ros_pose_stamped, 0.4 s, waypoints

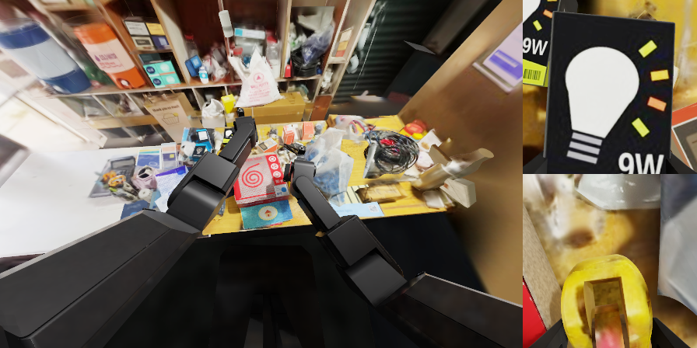R 522 -113 73, 36 -9 -93, -19 -98 2, 52. L 702 106 104, 43 10 -90, 22 -98 0, 54. Base. Camera 220 27 617, 50 0 -86, 0 -100 0
right_pose: {position: {x: 0.5220, y: -0.1126, z: 0.0730}, orientation: {x: 0.978, y: -0.095, z: 0.186, w: 0.027}}
right_gripper: {position: 0.0518}
left_pose: {position: {x: 0.7023, y: 0.1057, z: 0.1038}, orientation: {x: -0.968, y: -0.109, z: -0.225, w: 0.024}}
left_gripper: {position: 0.0536}
base: {forward: 0.0000, left: 0.0000, turn_left: 0.000}

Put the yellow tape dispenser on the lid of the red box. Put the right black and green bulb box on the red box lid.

right_pose: {position: {x: 0.5288, y: -0.1099, z: 0.1004}, orientation: {x: 0.978, y: -0.068, z: 0.196, w: 0.021}}
right_gripper: {position: 0.0108}
left_pose: {position: {x: 0.7018, y: 0.1018, z: 0.1162}, orientation: {x: -0.967, y: -0.106, z: -0.230, w: 0.021}}
left_gripper: {position: 0.0134}
base: {forward: -0.0002, left: 0.0002, turn_left: -0.001}
